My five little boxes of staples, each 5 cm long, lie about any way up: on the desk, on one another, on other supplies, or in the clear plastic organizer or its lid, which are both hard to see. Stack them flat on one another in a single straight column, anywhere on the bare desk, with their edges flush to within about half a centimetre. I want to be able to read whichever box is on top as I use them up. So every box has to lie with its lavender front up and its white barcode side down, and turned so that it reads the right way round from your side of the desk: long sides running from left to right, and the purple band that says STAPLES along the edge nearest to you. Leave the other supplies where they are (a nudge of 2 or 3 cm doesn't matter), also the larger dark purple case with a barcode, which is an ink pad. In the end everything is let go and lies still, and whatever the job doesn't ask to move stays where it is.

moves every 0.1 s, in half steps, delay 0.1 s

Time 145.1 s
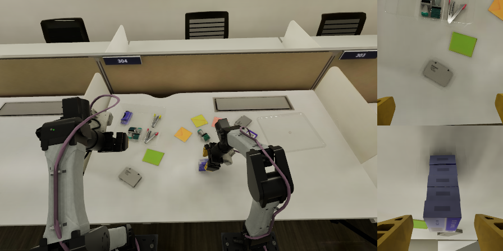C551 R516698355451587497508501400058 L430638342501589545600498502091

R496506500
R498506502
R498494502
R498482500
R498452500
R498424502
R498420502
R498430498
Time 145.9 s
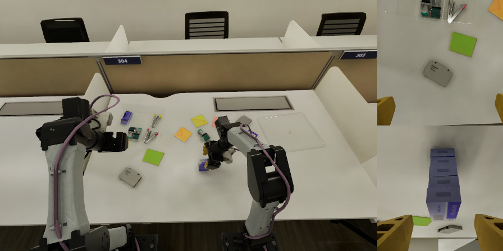C551 R516693356451587496508500400058 L430638342501589545600498502091

R501454490
R501470490
R500478494
R498478498
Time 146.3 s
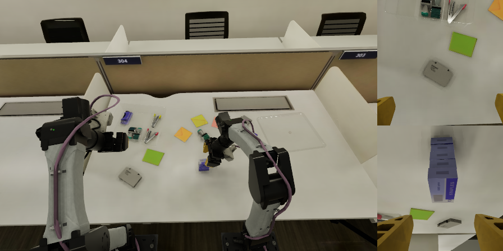C551 R516689356452587495508498400058 L430638342501589545600498502091

R498478502
R496478502
R498478502
R498478502
R498478502
R498478502
R498478502
R498480504
R498484504
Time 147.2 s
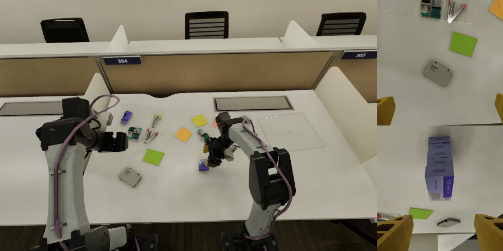C551 R516687355451587495508499400058 L430638342501589545600498502091

R498492502
hold
hold
hold
